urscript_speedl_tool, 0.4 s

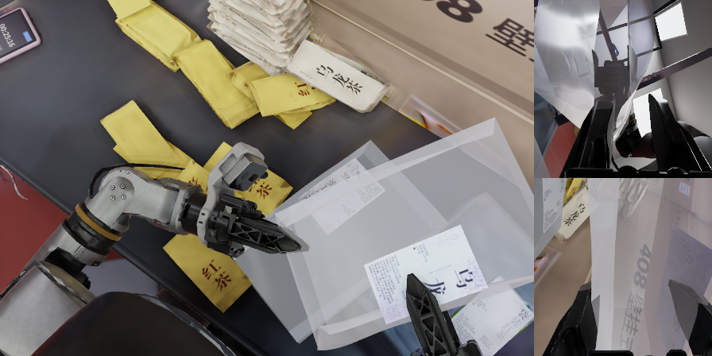R 150 513 39, -29 5 96, -38 -92 -7, 50. L 29 530 81, 88 -33 -35, -39 -91 -11, 23. Camera 697, 0 96 28, 100 0 0

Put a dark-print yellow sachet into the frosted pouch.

speedl(in_tool([0.000, 0.000, 0.000, 0.00, 0.00, 0.00]), a=5) # right
rq_move(228) # right
speedl(in_tool([0.005, 0.001, -0.091, 0.03, -0.01, 0.03]), a=5) # left
rq_move(181) # left
